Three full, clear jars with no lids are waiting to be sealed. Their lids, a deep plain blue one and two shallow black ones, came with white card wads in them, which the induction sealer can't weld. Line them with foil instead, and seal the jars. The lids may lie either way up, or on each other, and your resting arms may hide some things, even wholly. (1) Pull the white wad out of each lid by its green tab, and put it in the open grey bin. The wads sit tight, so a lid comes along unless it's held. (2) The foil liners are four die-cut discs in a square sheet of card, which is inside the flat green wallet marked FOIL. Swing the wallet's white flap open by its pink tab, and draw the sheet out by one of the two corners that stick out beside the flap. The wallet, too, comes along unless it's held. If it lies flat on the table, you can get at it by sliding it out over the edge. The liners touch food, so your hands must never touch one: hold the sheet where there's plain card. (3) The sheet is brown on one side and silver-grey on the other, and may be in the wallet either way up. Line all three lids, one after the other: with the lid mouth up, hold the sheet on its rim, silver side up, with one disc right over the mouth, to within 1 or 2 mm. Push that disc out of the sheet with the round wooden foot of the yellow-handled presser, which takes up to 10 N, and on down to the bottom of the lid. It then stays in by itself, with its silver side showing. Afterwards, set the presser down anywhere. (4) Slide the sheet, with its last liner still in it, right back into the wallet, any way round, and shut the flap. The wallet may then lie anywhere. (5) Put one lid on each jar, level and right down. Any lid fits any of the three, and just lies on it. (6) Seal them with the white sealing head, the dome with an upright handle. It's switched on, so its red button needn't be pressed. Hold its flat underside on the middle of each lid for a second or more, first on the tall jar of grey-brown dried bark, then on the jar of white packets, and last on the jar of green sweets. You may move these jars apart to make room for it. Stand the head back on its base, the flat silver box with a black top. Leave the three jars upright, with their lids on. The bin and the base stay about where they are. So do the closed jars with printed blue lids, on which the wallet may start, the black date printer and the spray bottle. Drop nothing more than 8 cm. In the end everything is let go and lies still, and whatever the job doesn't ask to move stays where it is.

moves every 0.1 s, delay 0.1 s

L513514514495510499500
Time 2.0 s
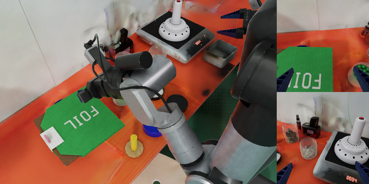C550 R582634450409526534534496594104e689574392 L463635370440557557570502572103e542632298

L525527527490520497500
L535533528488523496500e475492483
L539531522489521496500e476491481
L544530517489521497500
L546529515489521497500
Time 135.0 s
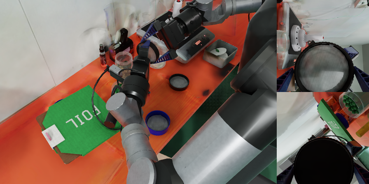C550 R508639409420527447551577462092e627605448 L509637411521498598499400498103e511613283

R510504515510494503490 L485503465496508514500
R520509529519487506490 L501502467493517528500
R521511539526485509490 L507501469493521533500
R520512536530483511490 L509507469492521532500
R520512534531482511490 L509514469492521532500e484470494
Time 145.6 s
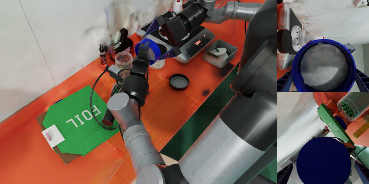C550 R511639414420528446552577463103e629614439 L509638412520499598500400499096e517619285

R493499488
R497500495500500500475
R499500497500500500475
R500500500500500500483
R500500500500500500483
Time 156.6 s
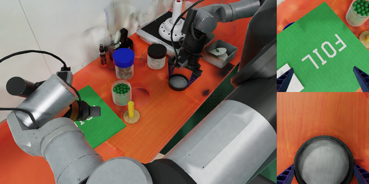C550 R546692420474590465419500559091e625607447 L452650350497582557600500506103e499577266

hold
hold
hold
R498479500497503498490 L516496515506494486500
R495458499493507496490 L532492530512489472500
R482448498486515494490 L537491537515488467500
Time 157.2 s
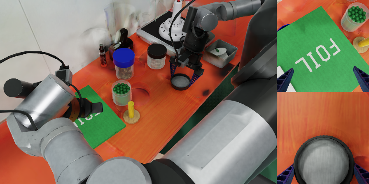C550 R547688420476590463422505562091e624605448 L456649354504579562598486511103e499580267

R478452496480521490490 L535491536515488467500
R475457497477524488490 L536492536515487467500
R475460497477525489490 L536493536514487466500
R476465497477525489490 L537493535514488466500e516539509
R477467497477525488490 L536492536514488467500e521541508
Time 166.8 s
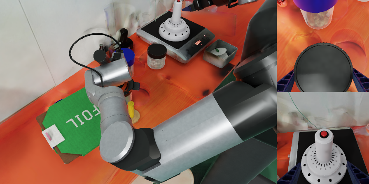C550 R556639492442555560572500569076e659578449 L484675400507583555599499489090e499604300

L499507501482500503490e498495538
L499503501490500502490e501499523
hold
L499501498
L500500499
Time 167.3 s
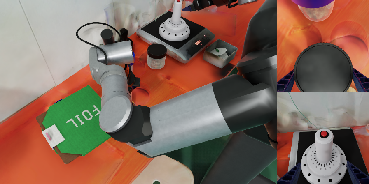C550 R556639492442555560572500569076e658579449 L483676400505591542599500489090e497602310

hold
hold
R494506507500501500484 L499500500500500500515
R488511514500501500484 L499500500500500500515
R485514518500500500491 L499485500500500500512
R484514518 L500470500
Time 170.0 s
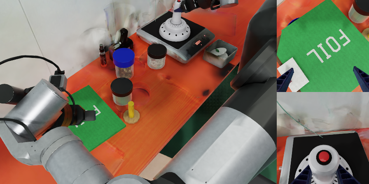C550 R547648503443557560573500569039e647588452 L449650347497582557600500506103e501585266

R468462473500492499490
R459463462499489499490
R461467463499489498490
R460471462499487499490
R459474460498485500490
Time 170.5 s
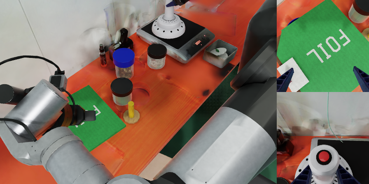C550 R530632485437561547559500581039e637583457 L449650347497582557600500506103e501585266

R459478460498484500490
R459479461499484500490
R458483460500482500490
R458485459500481501490
R458488459499480503490e471508499
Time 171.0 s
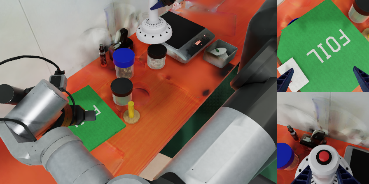C550 R512625465427564526534501594039e624583459 L449650347497582557600500506103e501585266

R458489459500478503490
R458494459500477504490
R458496460501477505490
R459504460501477506490
R459507460502476507490
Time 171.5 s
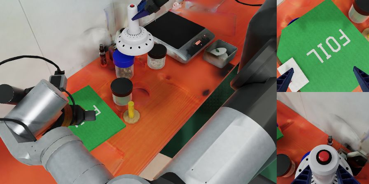C550 R489624441420559490488501599039e609587457 L449650347497582557600500506103e501585266

R476514478501487504490
R492517496
R499513503
R499507499
R498501500
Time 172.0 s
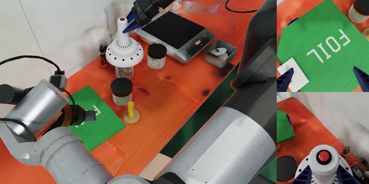C550 R483631435420557481477500597039e603591455 L449650347497582557600500506103e501585266

R499502500
hold
hold
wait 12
R500489500
R500478500
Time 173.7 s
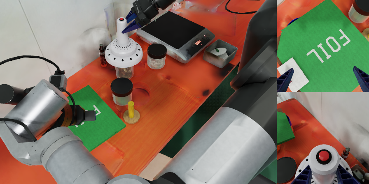C550 R483631435419556481477500597039e605591455 L449650347497582557600500506103e501585266

R519480510
R536485518
R548497525
R548496521
R546494522
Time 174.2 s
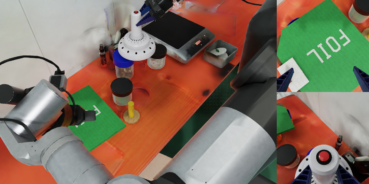C550 R501627444420557481476500597039e621585458 L449650347497582557600500506103e501585266

R546495522
R542509520
R537523518
R521526510e518512491
R506521505e504516494
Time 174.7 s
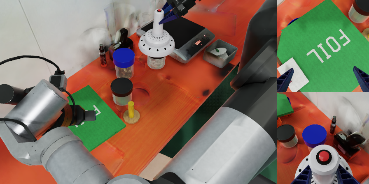C550 R520634453420557481476499597039e639581457 L449650347497582557600500506103e501585266

R497508499
R498504500
R497500500
R498501500
hold
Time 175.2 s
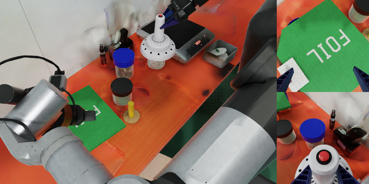C550 R521639453419556481476499597039e640585456 L449650347497582557600500506103e501585266

hold
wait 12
R500489500
R500478500
R488470485500497501490
R475466470500495502490
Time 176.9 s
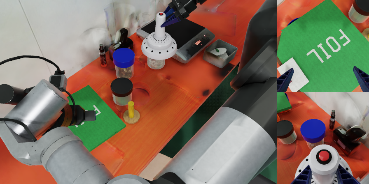C550 R520634452420557480476500597039e638583457 L449650347497582557600500506103e501585266

R470467461500494501490
R471467461501493501490
R471469461501493502490
R470472460500492502490
R470477458500491501490
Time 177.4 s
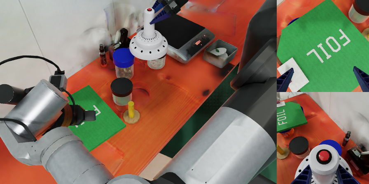C550 R507622435422557473467500594039e626583459 L449650347497582557600500506103e501585266

R469479459500491501490
R469485459501491501490e455509493
R468488458500490501490e454509490
R469496457499489501490
R469502459500488501490
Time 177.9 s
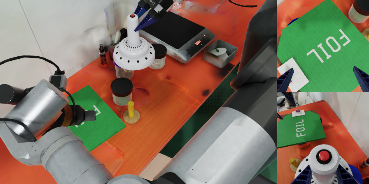C550 R491616411429556458449500586039e602587455 L449650347497582557600500506103e501585266

R474518464500487501490
R477527469500487501490
R486540483499489499490
R493544491499491500490
R497538500499496500490
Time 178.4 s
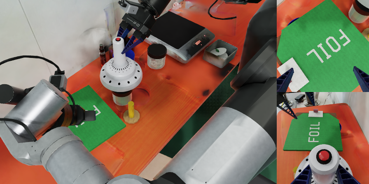C550 R482629398439556444432499573039e589593448 L449650347497582557600500506103e501585266

R499527500
R498511499
R499505499
R498501499
R499502499
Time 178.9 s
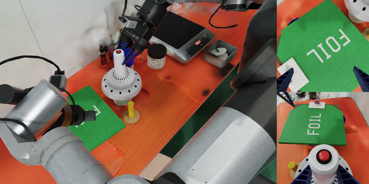C550 R482640398440556442430500572039e588598445 L449650347497582557600500506103e501585266

hold
hold
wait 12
R500489500
R500479500
R500458501
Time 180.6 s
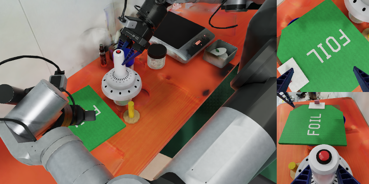C550 R482640398441556442431501572039e589597445 L449650347497582557600500506103e501585266

R498440502500501502490
R507448519500507503490
R518466535501512502490
R526486546501515501490
R527490545500514502490e546501514
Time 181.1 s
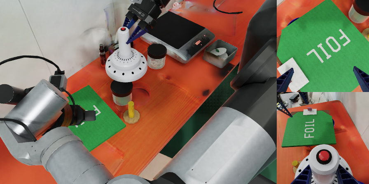C550 R489622411433557453443501582039e599589453 L449650347497582557600500506103e501585266

R529494546500515502490e547502511
R529494547500516502490
R528493546500515502490
R528493547500515502490
R528493548501516502490
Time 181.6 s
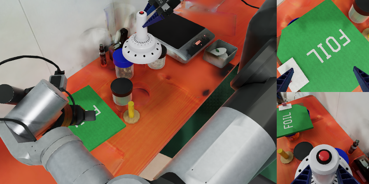C550 R503622433423557471465501594039e620587458 L449650347497582557600500506103e501585266

R528494548501516501490
R528494547501516501490
R527493548501516502490
R528494547501515502490e532488494
R528496548501515501490e529489493
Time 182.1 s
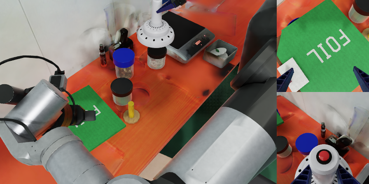C550 R518622458418557495494500600039e640580457 L449650347497582557600500506103e501585266

R527503547500516501490
R526508547501515502490
R526516545501514501490
R526521544500514501490
R524523542500514501490
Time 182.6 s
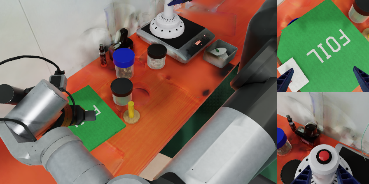C550 R533629481419557517521500598039e651579453 L449650347497582557600500506103e501585266

R524523542500514501490
R523522542501514501490
R523522543501514502490
R512521525500508502490
R502519509
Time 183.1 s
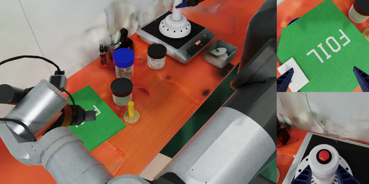C550 R547645503427557537545500590039e655587449 L449650347497582557600500506103e501585266

R495511501
R495505502
R497501502501500501532
R500502500500500500532
R499500500500500500525
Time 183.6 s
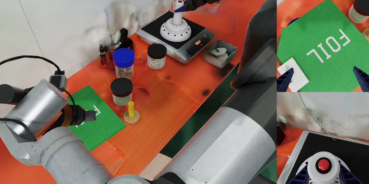C550 R546649503426556537544500590063e654590448 L449650347497582557600500506103e501585266

R498498501500500500507
R499498500
R498497500
R498497500
hold
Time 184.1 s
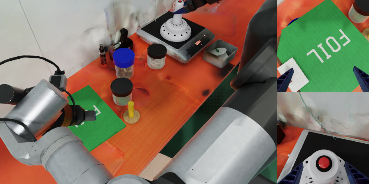C550 R546649503426556537544500590069e655590447 L449650347497582557600500506103e501585266

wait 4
R516488493
R532476485
R539472480
R539473479
R524485487
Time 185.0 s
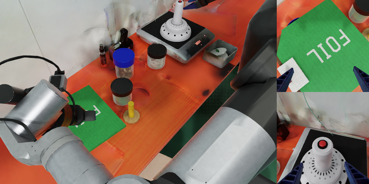C550 R557639497425556537544500590069e664580444 L449650347497582557600500506103e501585266

R508497496
hold
hold
hold
hold
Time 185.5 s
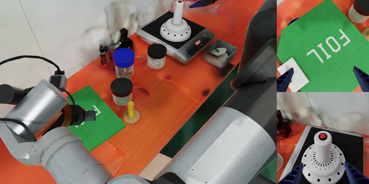C550 R561637495426556537544500590069e669575441 L449650347497582557600500506103e501585266

hold
hold
hold
hold
hold
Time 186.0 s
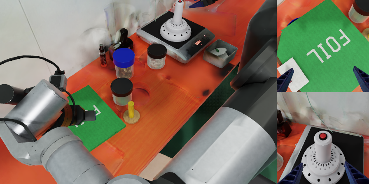C550 R561637495426556537544500590069e669575441 L449650347497582557600500506103e501585266

hold
hold
hold
hold
hold
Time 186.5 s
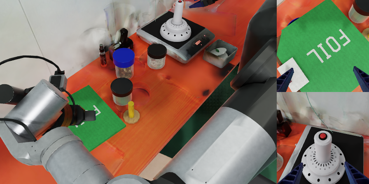C550 R561637495426556537544500590069e669575441 L449650347497582557600500506103e501585266

done
